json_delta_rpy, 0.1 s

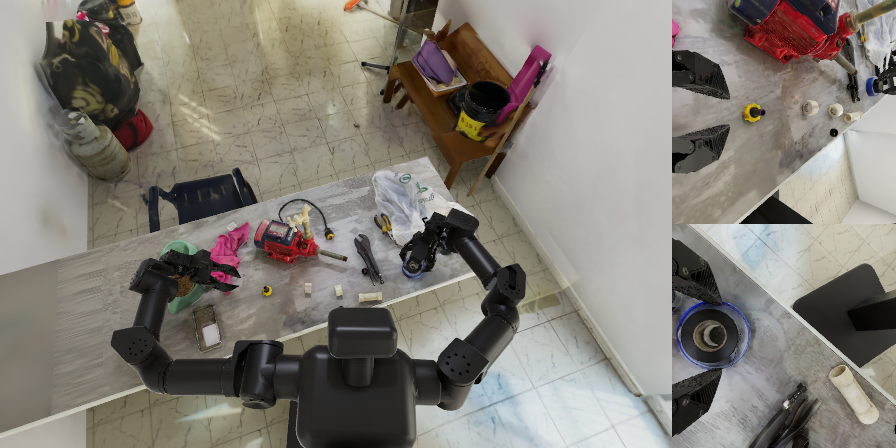R 449 -239 35, -23 13 -97, 50 87 0, 73. L 346 420 102, -1 -71 -71, -100 0 0, 32. Camera -86 39 1337, 48 2 -88, 3 -100 -1

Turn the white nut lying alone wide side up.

{"right": {"position": {"x": 0.2, "y": 0.6, "z": 0.2}, "grip": 0.78}, "left": {"grip": 0.34}}
